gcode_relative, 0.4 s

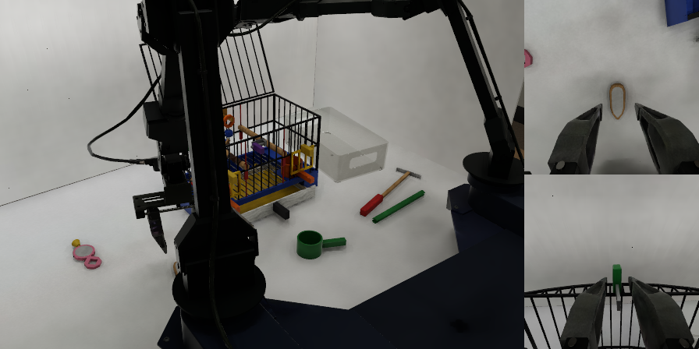R 602 -11 351, 94 2 -34, 2 -100 1, 29. L 264 233 61, 0 1 -100, -28 -96 -1, 46. Camera -485 553 668, 72 -48 -50, -56 -83 0

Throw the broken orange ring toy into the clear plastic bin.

T1 G91 G1 X-11.7 Y-1.1 Z3.1 A-0.1 B0.1 C0.1 S30.5
T2 G91 G1 X4.9 Y11.6 Z5.9 A2.3 B-1.0 C-11.9 S45.9
